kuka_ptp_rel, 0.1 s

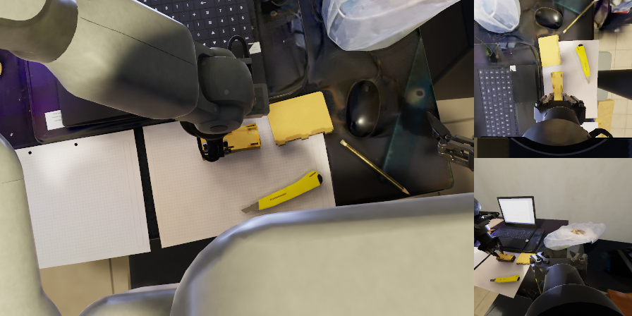R joints 44 -62 -107 138 42 -20 -18, 294 -328 191, 78 24 -59, 27 -96 -3, 89. L joints 137 89 -64 -106 -100 36 -6, 306 27 45, 0 0 -100, -100 -3 0, 26. Camera 103 13 1071, 16 -2 -99, -11 -99 0

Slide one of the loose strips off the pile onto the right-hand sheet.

L: PTP_REL {A1 0.06, A2 -0.03, A3 0.00, A4 0.00, A5 0.03, A6 0.01, A7 -0.03}
L: GRIP(25.5)
